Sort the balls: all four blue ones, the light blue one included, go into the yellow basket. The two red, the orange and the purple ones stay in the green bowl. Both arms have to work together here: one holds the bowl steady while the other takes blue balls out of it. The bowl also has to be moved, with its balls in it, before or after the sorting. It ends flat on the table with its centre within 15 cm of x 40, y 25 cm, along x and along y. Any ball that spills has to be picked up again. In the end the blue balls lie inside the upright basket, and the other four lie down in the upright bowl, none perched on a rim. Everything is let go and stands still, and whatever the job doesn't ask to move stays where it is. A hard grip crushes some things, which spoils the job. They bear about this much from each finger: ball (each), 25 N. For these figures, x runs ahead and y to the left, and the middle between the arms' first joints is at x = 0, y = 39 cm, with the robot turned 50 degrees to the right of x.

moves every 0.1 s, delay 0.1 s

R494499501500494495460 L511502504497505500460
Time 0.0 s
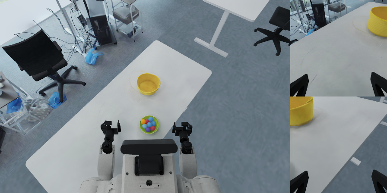C561 R565795357500539592600500500089e561781199 L439790359500535594600500500089e445783201

R490498502501488490460 L520503510495509501460
R489498503501484487472 L526502513493513502460
R493498503501484486493 L524498517493515502477
R493496504501484487500 L523499517492516503493
R492496504502484487500 L521500516492515503500
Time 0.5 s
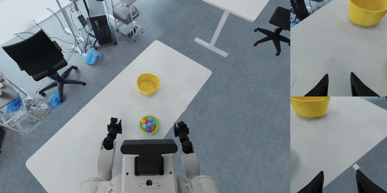C561 R560795358487540591596484521045e576780201 L452793362519546586598499479031e436785208

R492496504502484487500 L520499516493515503500
R493497503501484487500 L519500516493515502500
R494496504501485487500 L518500515492515503500
R494496504502485487500 L517499515492515503500
R493497504502484487500 L517498516493516503500
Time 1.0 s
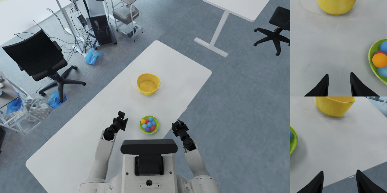C561 R554794359471543586581464545046e597776208 L465795366541560568588495452031e420786226

R494497503502484487500 L515499517493515503500e461490552
R495496504502484487500 L514499517493515503500e463487554
R495496504502484487500 L514498517493515503500
R495497504501484487500 L514497519493514503500
R495496504502485487500 L516498518492516504500e448460574
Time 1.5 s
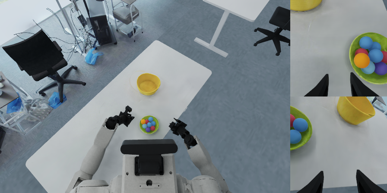C561 R549794360457549576556448564046e615771218 L477796370557569545571486431031e403781248

R495495505502485487500 L515500521491518505500e457457580
R495496504502484487500 L519500524490520505500e468456586
R496496505502484487500 L525502524488523504500e479455591
R496495506502485487500 L531503525486525504500e490454596
R495495506502485487500 L535509526485527504500e500453601
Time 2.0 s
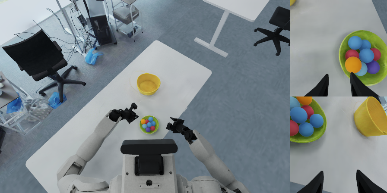C561 R545794361449557564525438575046e628764232 L485798372562574525556480420031e391770269

R495494506502484487500 L540513527484529504500e511452605
R497494506502486489500 L538523524487525504500e517461590
R499494507503489490500 L537532521490520504500e521471575
R498496505502491492500 L533537517493516504500e523479560
R499497502501494495500 L526529514495511503500e519483546
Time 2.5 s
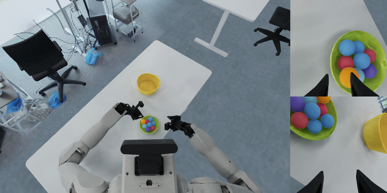C561 R541792362447566553494435575046e634759245 L495806374564577503540470413031e392764287

R498496503501492493500 L516515514498506502500e512487532
R495498502501487490500 L505500514e504490518
R493495505502484488500 L499493513
R495493509503485488500 L498495509
R495492509503486488500 L499498506
